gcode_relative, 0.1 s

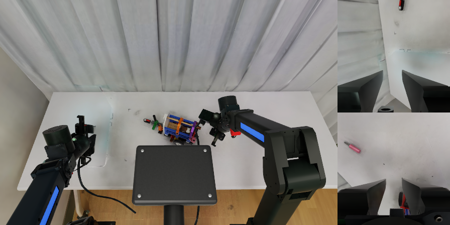R 402 -191 102, 33 5 -94, -83 49 -26, 29. L 325 286 212, 75 -9 -65, -64 9 -76, 31. Camera 21 13 852, 52 1 -85, 2 -100 0

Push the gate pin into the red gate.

T1 G91 G1 X6.7 Y-9.7 Z-3.1 A0.8 B0.0 C-8.1 S30.0
